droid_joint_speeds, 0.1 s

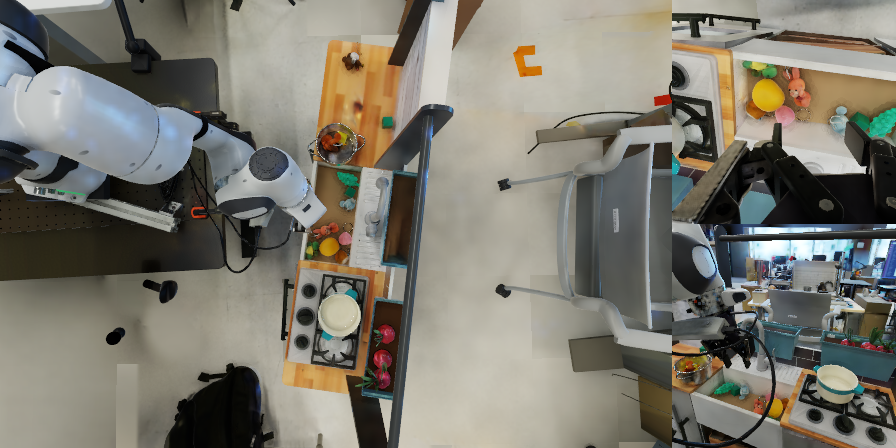R joints -2 40 -10 -120 -24 170 17, 587 -128 142, 13 -22 -97, 6 97 -22, 56. Camera 660 -190 1092, 0 4 -100, 100 -2 0

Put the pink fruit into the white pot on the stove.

[-0.02, 0.23, 0.00, 0.23, 0.03, 0.01, 0.00, 0.34]
